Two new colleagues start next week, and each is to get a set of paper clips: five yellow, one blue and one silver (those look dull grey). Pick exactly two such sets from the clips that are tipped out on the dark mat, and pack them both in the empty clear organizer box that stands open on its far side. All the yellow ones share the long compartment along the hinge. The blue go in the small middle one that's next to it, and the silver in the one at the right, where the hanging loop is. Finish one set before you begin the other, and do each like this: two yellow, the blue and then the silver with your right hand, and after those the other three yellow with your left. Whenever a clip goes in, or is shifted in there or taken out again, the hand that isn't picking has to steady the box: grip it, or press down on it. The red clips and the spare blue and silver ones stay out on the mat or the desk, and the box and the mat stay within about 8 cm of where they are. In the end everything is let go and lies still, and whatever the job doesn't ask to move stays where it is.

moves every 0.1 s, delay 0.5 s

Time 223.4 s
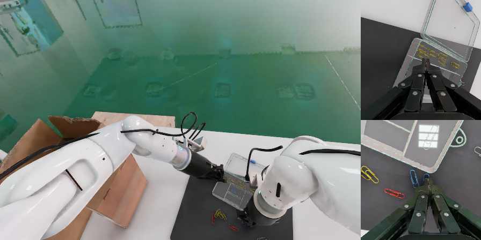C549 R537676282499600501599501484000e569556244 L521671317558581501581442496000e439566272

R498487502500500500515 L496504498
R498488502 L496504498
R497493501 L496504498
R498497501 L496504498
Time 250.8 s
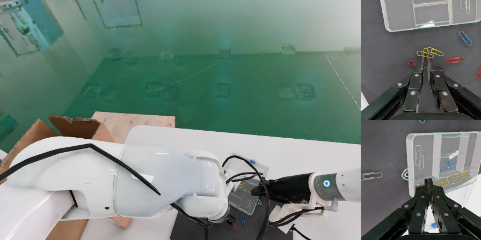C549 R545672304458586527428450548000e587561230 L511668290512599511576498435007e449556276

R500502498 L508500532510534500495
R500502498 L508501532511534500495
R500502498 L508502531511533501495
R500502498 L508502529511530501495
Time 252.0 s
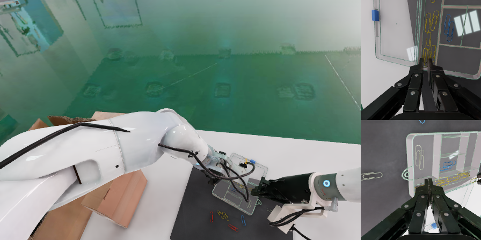C549 R545672304458586527428450548000e587561230 L521668323530593519454532417007e446554278

R500502498 L501503499500500500507
R500502498 L501501499
R500502498
R500502498
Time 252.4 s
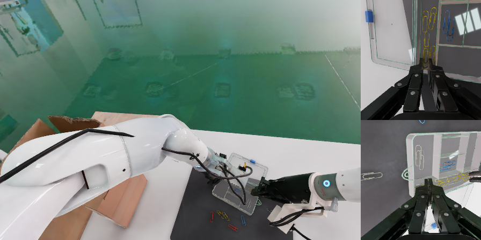C549 R545672304458586527428450548000e587561230 L522672324531593520452533419007e447557277

R500502498
R500502498
R500502498
R500502498
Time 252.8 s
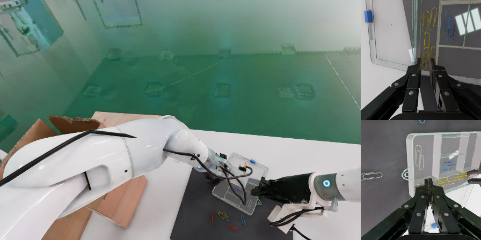C549 R545672304458586527428450548000e587561230 L522673324531593520452533419012e448557276

R500502498
R500502498 L500492500
R500502498 L500484500
R500502498 L498483496498495500529
R500502498 L495488492496489500529
R500502498 L495495479492480499520
R500502498 L494498472490473499506
R500502498 L493500468489471499500
R500502498 L493500468490470500500
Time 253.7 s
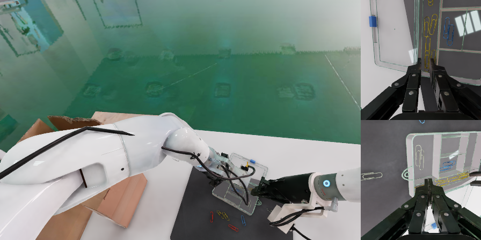C549 R545672304458586527428450548000e587561230 L523669322531593519454532417016e447555277

R500502498 L493500467490469500500
R501502498 L496500466490470499500
R501502498 L496502469491472499500
R500502498 L496504471492474500500
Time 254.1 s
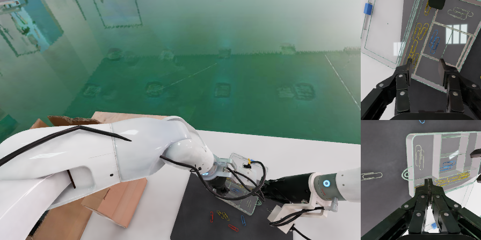C549 R545672304458586527428450548000e587561230 L522667312527595516485521403040e445554278

R500502498 L498504479495482501500
R500502498 L499503487498489501500e506511495
R501502498 L500501495499495500500e502508496
R501502498
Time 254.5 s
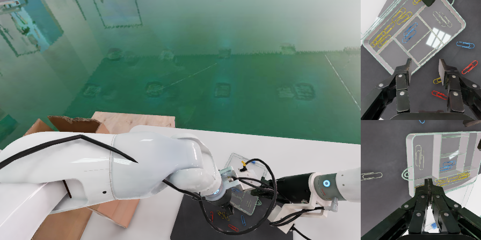C549 R545672304458586527428450548000e587561230 L519668298522597513531505405041e446556277

R500502498 L499499502
R500502498 L498500502
R500502498 L498500502
R500502498 L499500502
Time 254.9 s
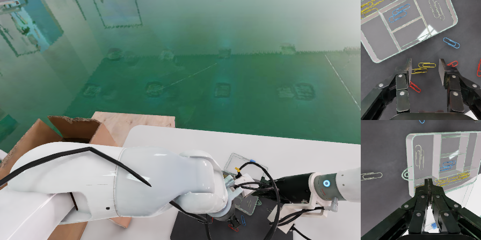C549 R545672304458586527428450548000e587561230 L518670290519598511553500415041e448559275

R501502498 L499500502
R501502498
R500502498
R500502498
R500502497 L500506500
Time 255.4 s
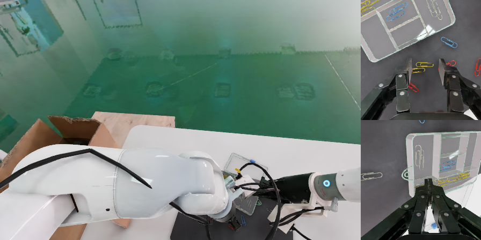C549 R545672304458586527428450548000e587561230 L518670290519598511553499415041e448560275

R500502498 L500512500
R501502497 L500515499
R502502497 L501515499
R501502498 L501511499
R501502498 L501507498
R501502498 L502504498500501500490
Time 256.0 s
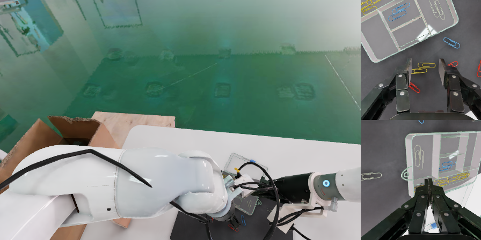C549 R545671305458586527428450548000e587561230 L518671291519598511554499416041e448561275

R501502498 L502502499500501500490
R502502498 L502501499500500500462
R502502498 L500502500501500500467
R501502498 L499502500501500500473
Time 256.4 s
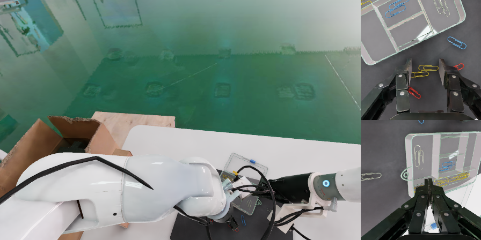C549 R545672305457586527428450548000e587561230 L518676291519598511554499416041e448563273

R501502498 L498502499500500501473
R501502498 L498502499499500501473
R501502497 L498502499
R501502497 L498502499
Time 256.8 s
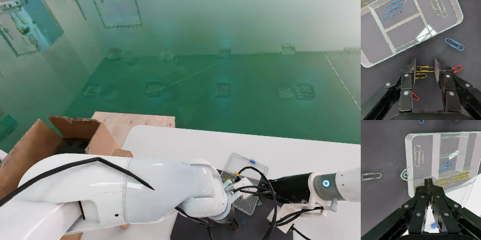C549 R545672305457586527428450547000e587561230 L518676290519598511553499415028e449564273

R501502498 L498502499
R501502498 L498502499
R501502498 L498502499
R502502498 L498500499
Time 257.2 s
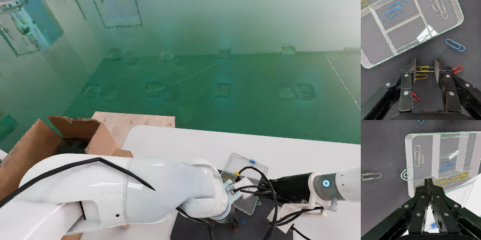C549 R545672305457586527428450548000e586561230 L519676291519598511553499415028e449564273

R501502498 L498498499
R501502497 L498492499
R501502498 L500487500
R501502498 L501483500
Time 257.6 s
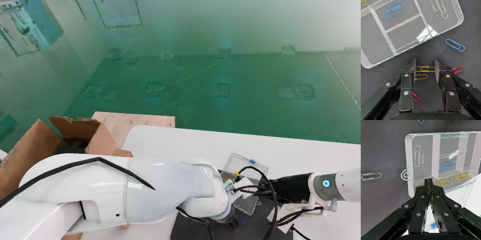C549 R545672305457586527428450548000e587561230 L519676291519598511553499415028e449563273

R502502497 L501481500
R502502497 L501488500
R501502498 L501496501
R501502498
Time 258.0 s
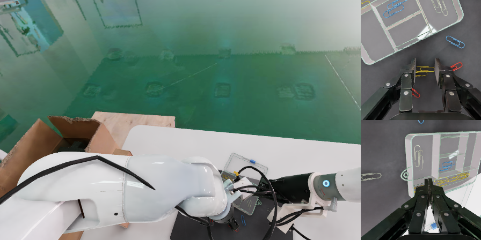C549 R545672305457586527428450548000e587561230 L518674290518598511553499415028e449562274

R501502498
R501502498
R502502498
R502502497
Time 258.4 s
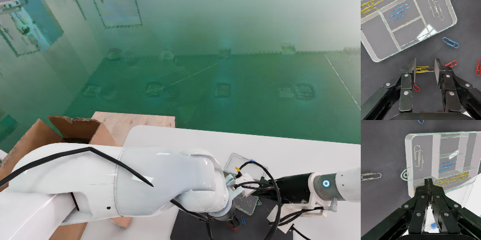C549 R545672305457586527428450548000e587561230 L518669290518598511553499415028e449559275

R501502497
R501502498 L504496509500496497490
R501502498 L507493518500492495490
R502502498 L513495536500485491490
R502502497 L519498549499479488490
R501502497 L520501551498478487490
R501502498 L519502547497480488490
R501502498 L514503532497487491490
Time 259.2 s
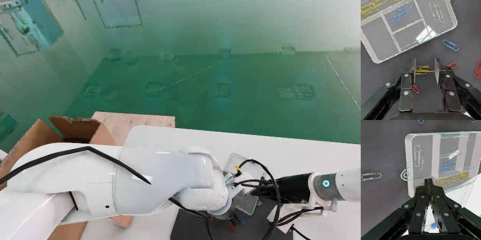C549 R545672305457586527428450548000e587561230 L519668292520597511556498417028e448560275

R502502498 L512502519498492494490
R502502498 L508507506499496497490
R501502497 L504510501
R501502497 L502510498
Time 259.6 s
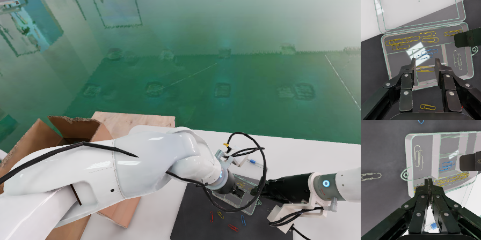C549 R545672305457586527428450548000e587561230 L526668311531593516575486436028e446561274

R501502498 L501507499
R501502498 L502504499500501500514
R502502497 L501502499500501500506
R502502497 L501500499500500500505
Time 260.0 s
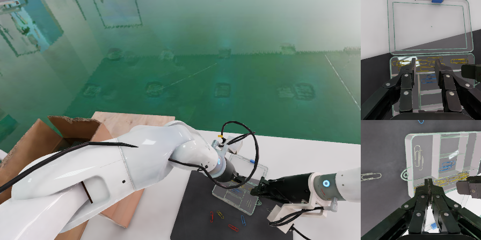C549 R545672305457586527428449548000e587561230 L529670318536591518581479445028e448563273

R501502498
R501502498
R502502497
R502501498
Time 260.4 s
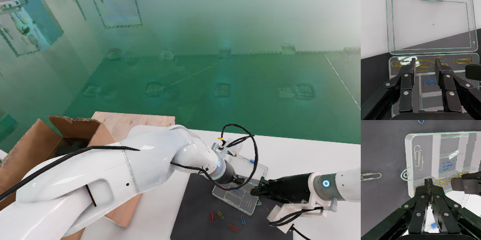C549 R545672305457586527428450548000e587561230 L529672318536591518580479444032e448565273

R501502498
R501502498
R502502497
R502502497 L500494499
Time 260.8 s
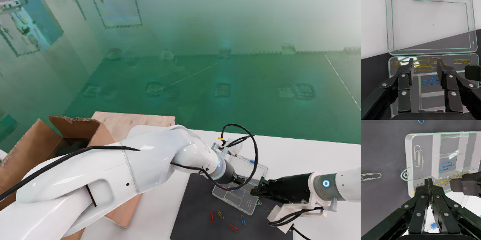C549 R545672305457586527428449548000e587561230 L529672318536591518581479445035e448564273

R501502498 L500488500
R501502498 L494487494501503503515
R501502497 L488491486501506505515
R502502497 L478496467501512510500
R501502498 L469499456501516515495
R501502498 L469502454500517515493
R502502497 L472503457500517514494
R502502497 L480504469499512509500
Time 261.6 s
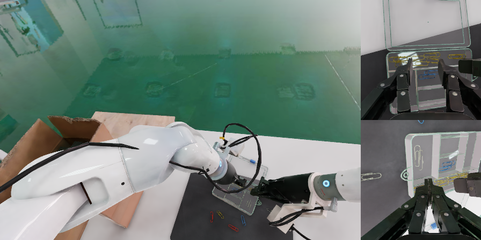C549 R545672305457586527428450548000e587561230 L529668315535592517579481442042e447562274

R501502498 L489504480499508506500
R501502498 L494502493500503503500
R502502497 L499500497
R502502497
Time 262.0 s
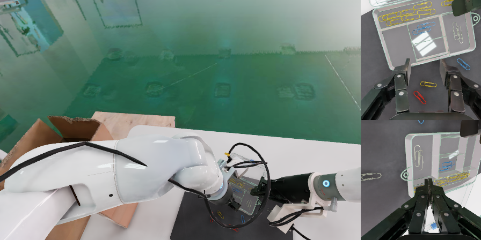C549 R545672305457586527428450548000e587561230 L517669298520597512567495426043e447560275

R501502498
R501502498
R502502498
R502502497
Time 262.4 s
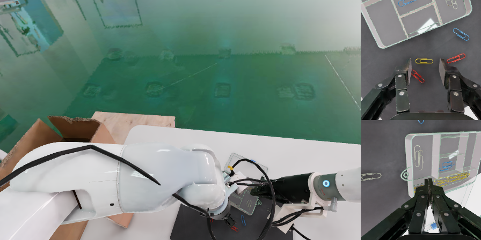C549 R545672305457586527428449548000e587561230 L513670290513599509560499420042e449559275

R501502497
R501502498 L500506501
R501502498 L501512500
R502502497 L500516499
R502502497 L501515498
R501502498 L501511499
R501502498 L501508498
R502502497 L502504499500500500489
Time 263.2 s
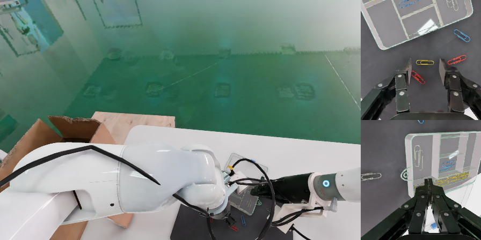C549 R545672305457586527428450548000e587561230 L513671291514599510560500420042e449560275

R502502497 L501502499500500500489
R501502498 L500501499500500500461
R501502498 L498502500500500500466
R502502497 L498502500500500500473
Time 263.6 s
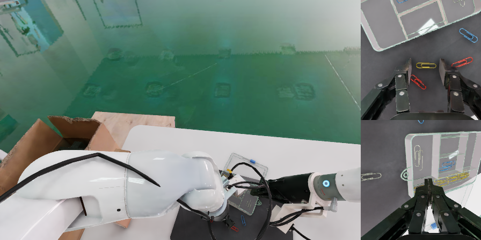C549 R545672305457586527428449548000e587561230 L513676291513599509560500420042e449562274

R502502497 L498502500500500500473
R501502498 L498502500500500500473
R501502498 L498502500
R502502497 L498502500
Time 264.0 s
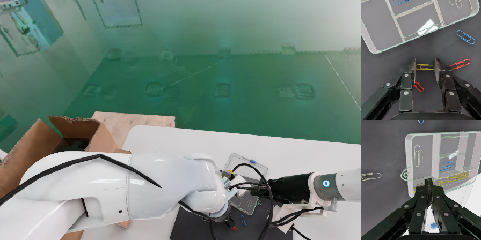C549 R545672305457586527428449548000e587561230 L514676291514599509560499420028e450563273

R502502497 L498502500
R501502498 L498502500
R501502498 L498502500
R502502497 L498500500
R502502497 L498498500
R501502498 L498492500
R501502498 L499487500
R502502497 L501482500
R502502497 L501481500
R501502498 L502488500
R501502498 L502495500
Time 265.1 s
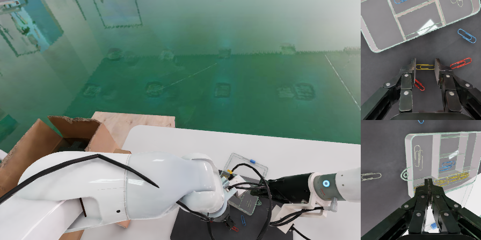C549 R545672305457586527428449548000e587561230 L513676291514599509560499420028e449562274

R502502498 L501499499
R502502497
R501502497
R501502498
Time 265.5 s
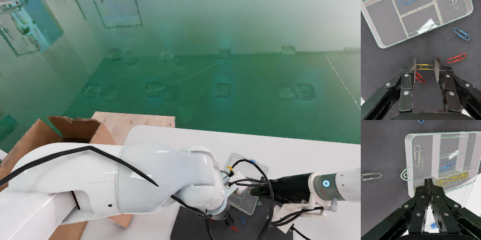C549 R545672305457586527428449548000e587561230 L513670291514599510559500420028e449559275

R501502498
R502502497
R502502497
R501502498
R501502498 L503497510500497498490
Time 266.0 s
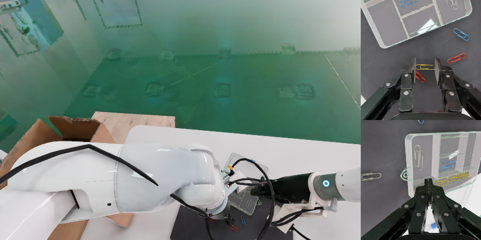C549 R545672305457586527428450548000e587561230 L513669291514599510560500420028e449559276

R502502497 L507493520500494496490
R502502497 L512495542500487492490
R501501498 L517498555500483489490
R501502498 L516502557500482488490
R501502498 L516504551499483488490
R502502497 L511504535499488492490
R502502497 L509503522499492495490
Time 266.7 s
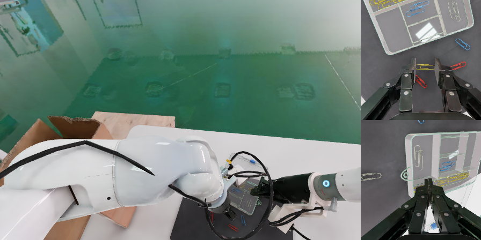C549 R545672305457586527428449548000e587561230 L516668296518598510565496424028e448558276

R501502498 L508508507499497497490
R501502498 L502513501
R502502497 L500513497
R502502497 L501509498
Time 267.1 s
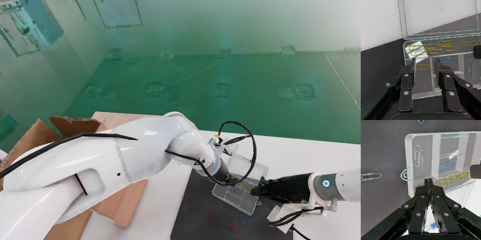C549 R545672305457586527428449548000e587561230 L521668318530594516579485441028e447560275

R501502498 L501505499500501500514
R501502498 L501503499500501500506
R502502498
R502502497
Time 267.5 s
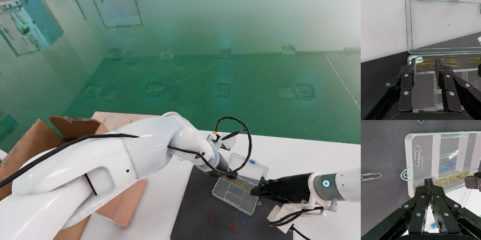C549 R545672305457586527428449548000e587561230 L523671322532593516581481445028e449561274

R502502497
R501502498
R501502498
R502502497
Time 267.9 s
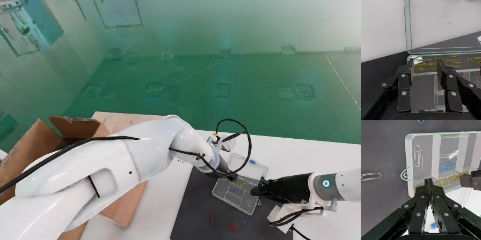C549 R545672305457586527428449548000e587561230 L524672321533593516581481445035e450562274

R502502497
R501502498
R501502498 L500493500
R502502498 L500485500
R502502498 L493483500
R501501498 L485485500
R501497498 L471480497
R501493498 L463472496
R507485493500500500530 L459471498
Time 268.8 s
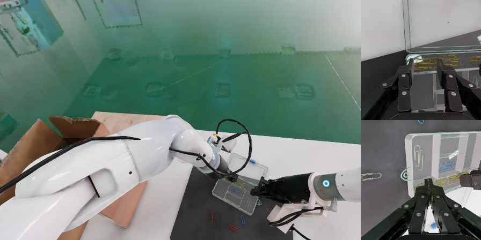C549 R545672305457586527428449548000e587561230 L524671321533593516581481444034e449562274

R511476490501500500530 L461472498
R521465480501500500524 L473480498
R525456473501499500507 L482487500
R523464479 L492494499
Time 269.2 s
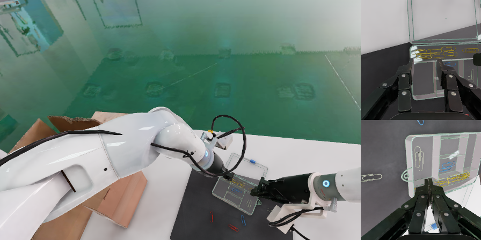C549 R545671304458587526428450548000e588560229 L518663319533593515581481444034e440558276

R514476488 L496497500
R504487496
R500492501
R498495503
